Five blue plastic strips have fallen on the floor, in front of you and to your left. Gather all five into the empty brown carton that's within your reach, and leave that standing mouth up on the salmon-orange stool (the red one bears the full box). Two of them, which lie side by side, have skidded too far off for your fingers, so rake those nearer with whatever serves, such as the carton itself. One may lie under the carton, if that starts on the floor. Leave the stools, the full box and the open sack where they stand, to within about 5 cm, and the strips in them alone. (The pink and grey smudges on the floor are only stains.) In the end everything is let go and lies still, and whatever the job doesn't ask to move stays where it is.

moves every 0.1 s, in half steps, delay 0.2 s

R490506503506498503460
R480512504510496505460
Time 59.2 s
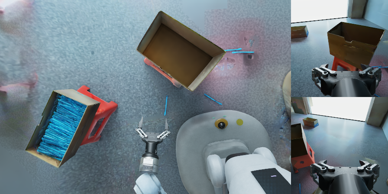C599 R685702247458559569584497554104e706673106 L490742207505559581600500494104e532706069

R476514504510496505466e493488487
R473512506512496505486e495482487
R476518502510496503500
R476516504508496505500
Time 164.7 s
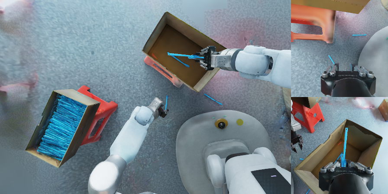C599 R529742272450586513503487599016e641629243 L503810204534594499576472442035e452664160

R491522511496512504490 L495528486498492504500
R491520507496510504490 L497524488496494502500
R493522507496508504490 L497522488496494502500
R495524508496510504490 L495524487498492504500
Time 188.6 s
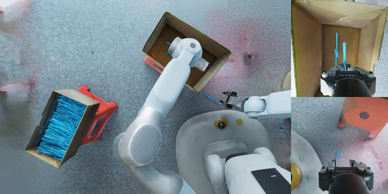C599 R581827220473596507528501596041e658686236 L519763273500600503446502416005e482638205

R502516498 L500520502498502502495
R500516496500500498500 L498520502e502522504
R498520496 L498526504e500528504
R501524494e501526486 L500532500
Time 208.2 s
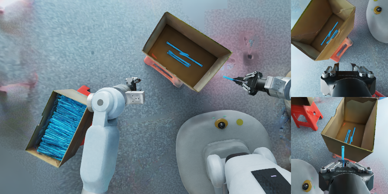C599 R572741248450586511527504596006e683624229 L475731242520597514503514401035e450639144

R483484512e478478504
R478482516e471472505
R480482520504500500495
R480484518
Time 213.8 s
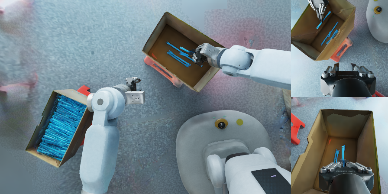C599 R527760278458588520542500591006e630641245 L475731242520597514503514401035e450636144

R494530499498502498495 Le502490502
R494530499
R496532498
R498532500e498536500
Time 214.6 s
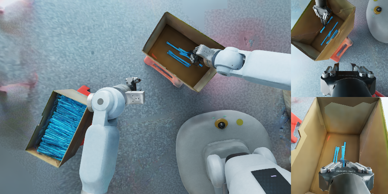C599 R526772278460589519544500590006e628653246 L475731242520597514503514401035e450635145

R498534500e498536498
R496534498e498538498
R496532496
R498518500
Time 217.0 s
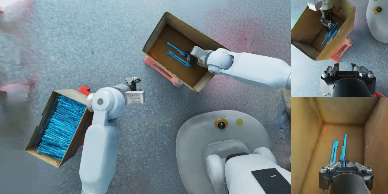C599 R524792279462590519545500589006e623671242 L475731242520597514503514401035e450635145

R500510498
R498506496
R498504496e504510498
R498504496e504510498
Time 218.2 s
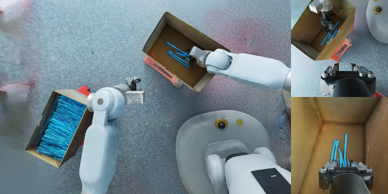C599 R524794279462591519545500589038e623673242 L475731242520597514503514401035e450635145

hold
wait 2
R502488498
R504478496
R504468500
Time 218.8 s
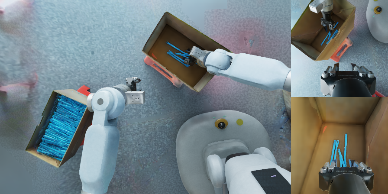C599 R524794278463591519545500589039e623672242 L475731242520597514503514401035e450635145

R504468500500500502500
R504468500
R504468498
R502468498502500502500
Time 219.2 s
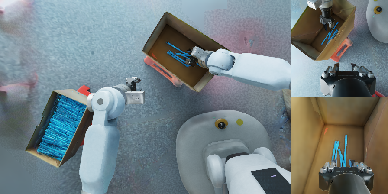C599 R525788278462591519545500589039e626669243 L475731242520597514503514401035e450635145

R502468498
R502478500
R502476500
R506474499
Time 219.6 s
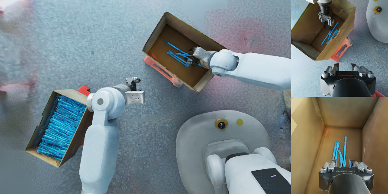C599 R526783277461590520545500589039e629666244 L475731242520597514503514401035e450635145

R506468499502500502500
R504468496
R504468496
R504468496
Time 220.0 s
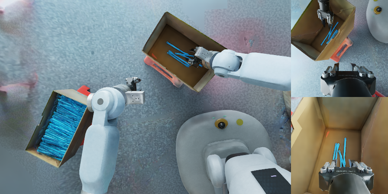C599 R527777277461590520545500589039e632662245 L475731242520597514503514401035e450635145

R506468499500498502500
R504468498e508464503
R504478500e500466502
R504478498
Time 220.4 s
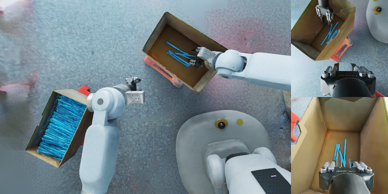C599 R528772276460590519545501589039e635659246 L475731242520597514503514401035e450635145

R505476492
R506470497502500502500
R506468499
R507470495e508466501
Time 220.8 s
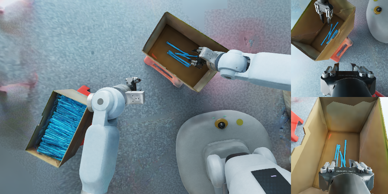C599 R529767275459589520544500590039e636653246 L475731242520597514503514401035e450635145

R504468496e506462501
R506470499
R508470497502500502500
R506478497
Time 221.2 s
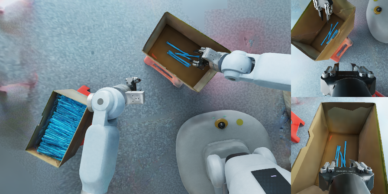C599 R530761274459589520544500590039e638648246 L475731242520597514503514401035e450635145

R504478496
R505472494e504464496
R506468497502498502500e504458496
R506470497
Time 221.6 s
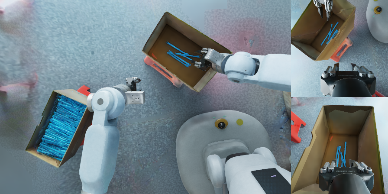C599 R532756273458589520545501589039e641644246 L475731242520597514503514401035e450635145

R511472493
R511472495
R507470495
R507470495
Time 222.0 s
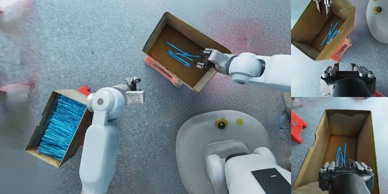C599 R533751272457588520543500590039e642638245 L475731242520597514503514401035e450635145

R504478496e503466494
R506478497502500502500e501464492
R509474495
R509472493
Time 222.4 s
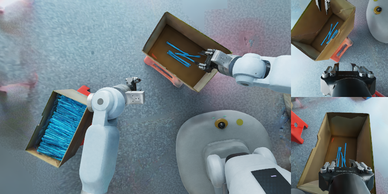C599 R534746271457588521543500590039e644633244 L475731242520597514503514401035e450635145

R509472493500498502500
R509470493
R509470493e507464489
R507470493502500502500e503460488
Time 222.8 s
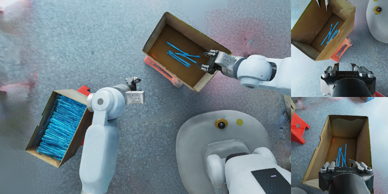C599 R536741269456587520542501591040e646628243 L475731242520597514503514401035e450635145

R509470495
R509480493
R506486499
R504488496
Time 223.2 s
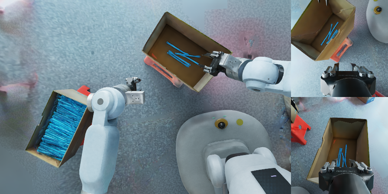C599 R537735268455587521542500591040e648623241 L475731242520597514503514401035e450635145

R502490500e495478493
R500494502e493482493
hold
hold
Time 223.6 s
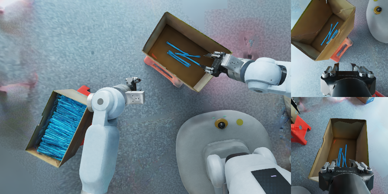C599 R538734267455587521542500591040e648621240 L475731242520597514503514401035e450635145

hold
hold
hold
hold
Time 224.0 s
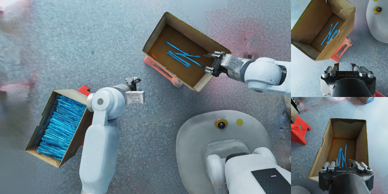C599 R538734267455587521542500591040e648620240 L475731242520597514503514401035e450635145

hold
hold
hold
hold
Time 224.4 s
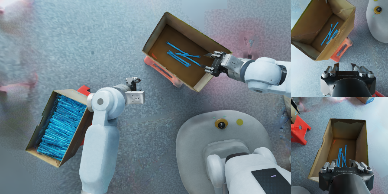C599 R538734267455587521542500591040e648620240 L475731242520597514503514401035e450635145

hold
hold
hold
hold
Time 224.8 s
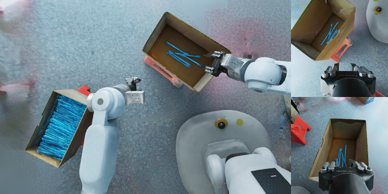C599 R538734267455587521542500591040e648620240 L475731242520597514503514401035e450635145

done
